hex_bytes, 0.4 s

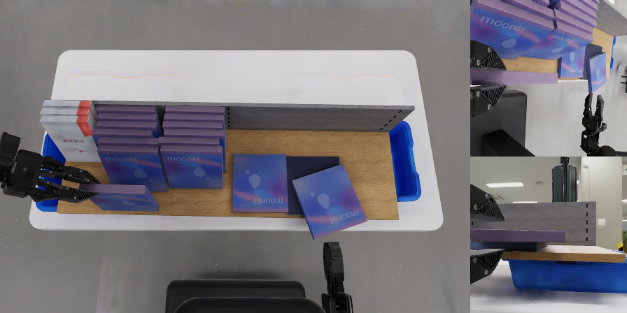R 235 881 45, -1 -1 100, 1 100 1, 37. L -313 731 159, 76 64 -9, -2 -11 -99, 19. Camera 1002, 0 95 30, 100 0 0

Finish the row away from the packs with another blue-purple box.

77A8007D1800941811A1C800800800800800800FFF
